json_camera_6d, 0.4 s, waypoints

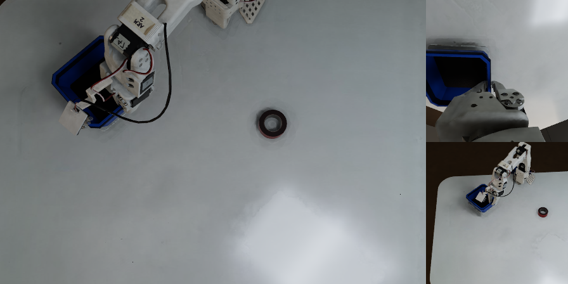R -123 -46 642, -19 39 90, 69 70 -16, 6. Camera 688, -3 -18 -98
{"arm": {"position": [-0.123, -0.046, 0.642], "rotation": [0.695, -0.597, 0.400, 0.694, 0.703, -0.157], "gripper": 0.006}}

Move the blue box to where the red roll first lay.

{"arm": {"position": [-0.126, -0.049, 0.671], "rotation": [0.698, -0.603, 0.387, 0.692, 0.706, -0.151], "gripper": 0.022}}
